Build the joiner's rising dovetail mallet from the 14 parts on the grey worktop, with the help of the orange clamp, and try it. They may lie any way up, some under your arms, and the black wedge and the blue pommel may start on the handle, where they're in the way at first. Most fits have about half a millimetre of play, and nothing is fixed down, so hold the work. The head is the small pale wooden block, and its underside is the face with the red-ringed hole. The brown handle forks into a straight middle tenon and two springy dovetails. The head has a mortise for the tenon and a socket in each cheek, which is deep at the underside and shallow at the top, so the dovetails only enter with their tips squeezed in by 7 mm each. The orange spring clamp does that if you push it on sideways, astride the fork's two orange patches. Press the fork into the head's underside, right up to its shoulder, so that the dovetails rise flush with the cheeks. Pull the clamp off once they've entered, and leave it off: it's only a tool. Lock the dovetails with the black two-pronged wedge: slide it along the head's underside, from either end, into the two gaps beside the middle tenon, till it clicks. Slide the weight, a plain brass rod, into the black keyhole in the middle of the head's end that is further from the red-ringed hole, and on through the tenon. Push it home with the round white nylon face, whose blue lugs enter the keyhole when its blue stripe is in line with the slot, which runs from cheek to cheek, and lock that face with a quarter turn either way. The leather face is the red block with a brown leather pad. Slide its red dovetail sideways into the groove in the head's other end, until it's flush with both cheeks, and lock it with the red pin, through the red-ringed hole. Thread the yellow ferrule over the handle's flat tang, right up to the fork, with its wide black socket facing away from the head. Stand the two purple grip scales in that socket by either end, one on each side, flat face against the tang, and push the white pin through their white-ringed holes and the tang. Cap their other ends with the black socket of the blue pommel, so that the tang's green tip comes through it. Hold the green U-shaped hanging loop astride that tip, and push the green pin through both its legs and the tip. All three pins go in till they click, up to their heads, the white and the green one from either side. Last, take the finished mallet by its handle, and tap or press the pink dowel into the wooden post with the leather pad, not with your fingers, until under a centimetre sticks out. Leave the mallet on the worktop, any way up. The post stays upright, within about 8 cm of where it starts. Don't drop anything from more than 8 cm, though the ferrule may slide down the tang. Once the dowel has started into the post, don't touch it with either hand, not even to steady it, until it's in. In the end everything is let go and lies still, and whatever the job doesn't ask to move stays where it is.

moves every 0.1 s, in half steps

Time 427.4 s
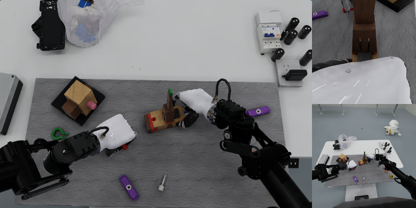C568 R514727331426565482477501597050e577672254 L475728308519596479578498562012e405641264

L502514496
L504514496
L504512496
L504510496
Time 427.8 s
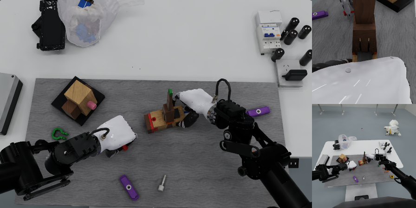C568 R514727331426565482477501597050e577672254 L475730308519596479578498562012e405643264

L502506498
L502502498
hold
L504500496
L504500496
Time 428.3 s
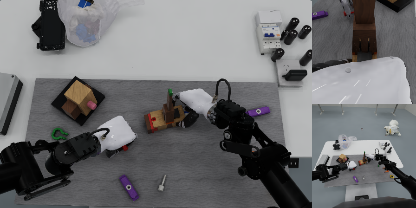C568 R514727331426565482477501597050e577672254 L475731308519596479579498562012e406643264

L502502498
hold
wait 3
L500504500500498500491
L500508500
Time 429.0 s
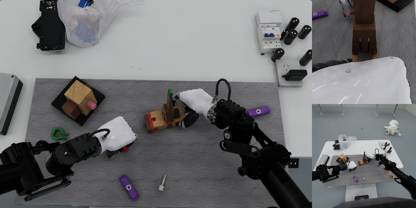C568 R514727331426565482477501597050e577672254 L475731307520596478578498562012e406644264

L500510500
L500510500
L500510500500498500491
L500510500
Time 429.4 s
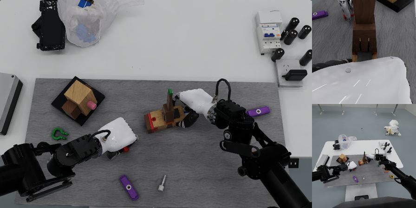C568 R514727331426565482477501597050e577672254 L475733307520596478578498562012e406645264

L500506500500498500515
L498502502500498500515
L498500502500498500510
hold
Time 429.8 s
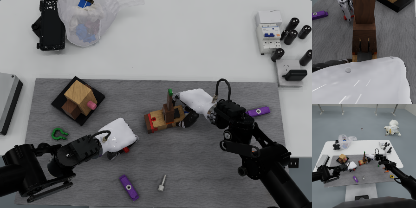C568 R514727331426565482477501597050e577672254 L475734307520596478577498563018e406645264

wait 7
L498472504
L495444507
L493436513509502505500
L491444511515502513500
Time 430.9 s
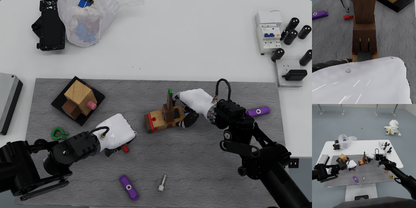C568 R514727331426565482477501597050e577672254 L475725308518597481577498563018e404640264

L498468504524502518500
L502490500528500521500
L509504489524502520500
L515506487522504518500
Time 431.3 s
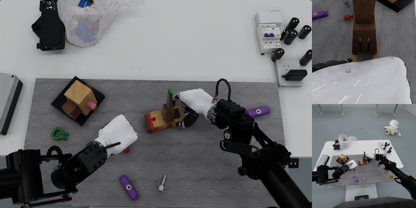C568 R514727331426565482477501597050e577672254 L474722309503600500578498563018e405640265

L511508489517502514500
L509506491507502505500e505524493
L505504493e497518490
L499506492
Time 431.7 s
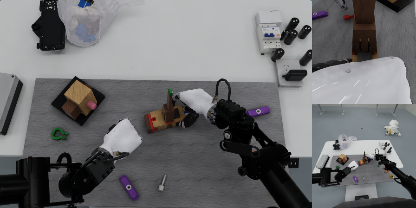C568 R514727331426565482477501597050e577672254 L476723307498600505578498562018e407643265

L498502498
hold
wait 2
L500516500
L500530500
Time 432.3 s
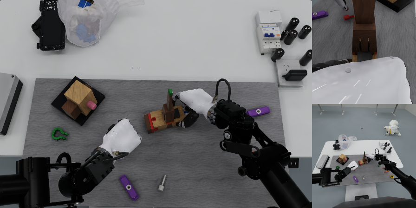C568 R514727331426565482477501597050e577672254 L475724308498600506578498562018e407644265

L501534494
L503520494e501524488
L504518496e499524486
L499524494
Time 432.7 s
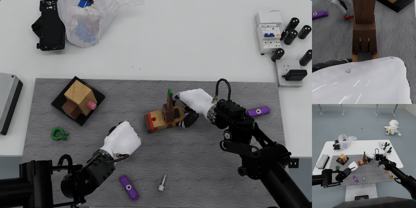C568 R514727331426565482477501597050e577672254 L475728308498600506578498562018e407648263

L501520494498502500500
L504514496
L504512498
L504512498
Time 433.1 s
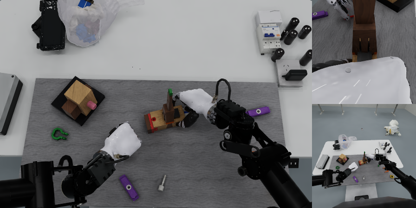C568 R514727331426565482477501597050e577672254 L475731308498600505579498562018e408649263

L504514498
L502510496
L502506496500500500496
L504502498
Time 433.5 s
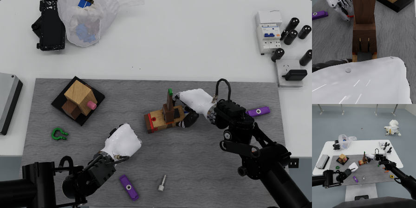C568 R514727331426565482477501597050e577672254 L475733307498600505579498562018e409650263

L504502498
hold
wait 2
L500502500
L500502500500500500483
